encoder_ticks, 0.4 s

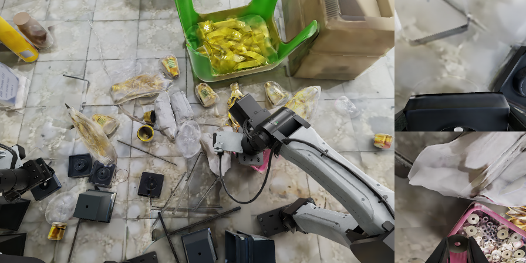R joints 20 83 65 -68 -8 -50, 233 -164 127, 2 15 -99, 94 -35 -3, 17. L joints 28 108 84 -56 1 11, 348 451 87, 15 7 -99, 29 -96 -2, 74. Camera 148 1 765, 28 -9 -96, -30 -95 0
2270,2991,2790,1269,1960,1481,17,2365,3280,3002,1413,2056,2169,74

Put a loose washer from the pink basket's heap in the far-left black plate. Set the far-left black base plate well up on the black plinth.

2390,2937,2765,1370,1903,1625,0,2340,3178,2988,1327,2074,2267,32
